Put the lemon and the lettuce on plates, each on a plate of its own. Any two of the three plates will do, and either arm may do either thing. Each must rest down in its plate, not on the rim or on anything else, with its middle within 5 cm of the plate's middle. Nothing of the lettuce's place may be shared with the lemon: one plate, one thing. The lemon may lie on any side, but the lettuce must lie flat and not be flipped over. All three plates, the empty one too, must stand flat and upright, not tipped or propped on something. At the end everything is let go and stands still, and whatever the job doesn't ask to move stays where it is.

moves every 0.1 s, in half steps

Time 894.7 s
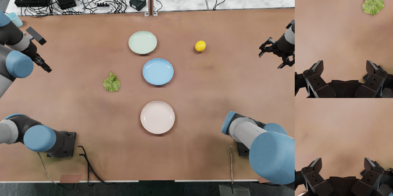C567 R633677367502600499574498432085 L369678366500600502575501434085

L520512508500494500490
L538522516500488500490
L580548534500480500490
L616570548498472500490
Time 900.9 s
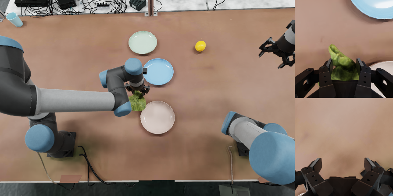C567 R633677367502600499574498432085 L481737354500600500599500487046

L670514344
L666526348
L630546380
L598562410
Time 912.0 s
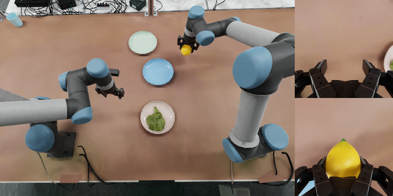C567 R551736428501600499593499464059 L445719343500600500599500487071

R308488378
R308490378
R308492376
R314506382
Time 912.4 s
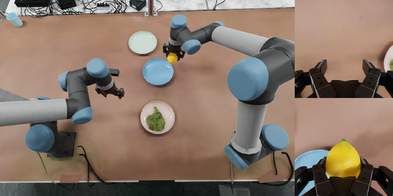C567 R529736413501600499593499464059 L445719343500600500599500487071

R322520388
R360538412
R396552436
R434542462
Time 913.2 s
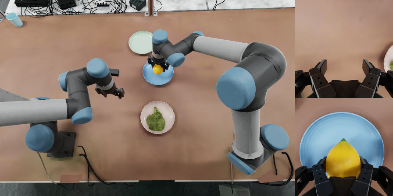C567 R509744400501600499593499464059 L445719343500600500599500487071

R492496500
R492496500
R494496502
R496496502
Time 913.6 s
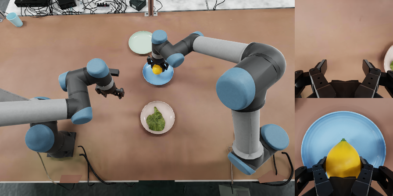C567 R508744400500600500593500464059 L445719343500600500599500487071

hold
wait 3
R502516500
R502532500
R502540500500500500526
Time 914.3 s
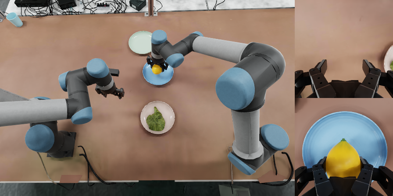C567 R507744400500600500593500464059 L445719343500600500599500487071

R504544498500500500526
R504534498498500500526
R504524498498500500526
R504494498498500500526
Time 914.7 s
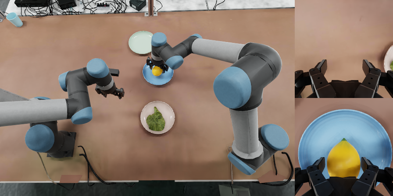C567 R507748400500600500593500464079 L445719343500600500599500487071

R504468498498500500512
R504424498
R502384500
R502374500
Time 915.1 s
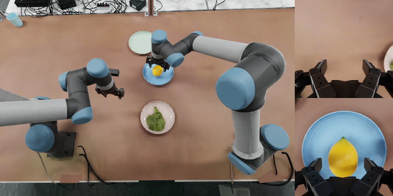C567 R507742400500600500593499464085 L445719343500600500599500487071

R502378500
R502408500
R502438500
R502464502
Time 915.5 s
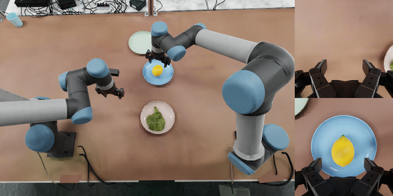C567 R507730400500600499593499464085 L445719343500600500599500487071

R502478502
R502486502
R502492502
R502496502
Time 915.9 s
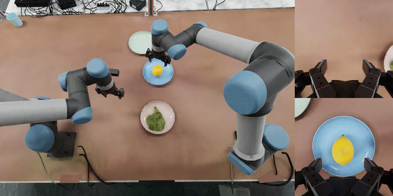C567 R507728400500600499593500464085 L445719343500600500599500487071

hold
hold
hold
hold
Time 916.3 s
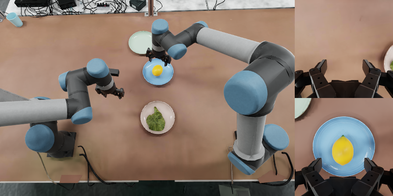C567 R508728400500600500593500464085 L445719343500600500599500487071

hold
hold
hold
R500504498
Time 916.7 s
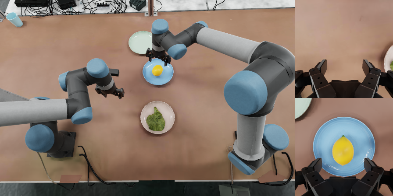C567 R508728400500600500593500464085 L445719343500600500599500487071

R500504498
R500504498
hold
hold
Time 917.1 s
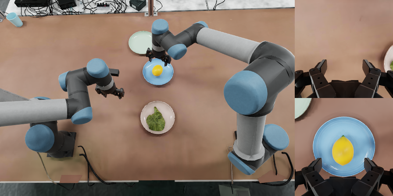C567 R508728400500600500593500464085 L445719343500600500599500487071

done
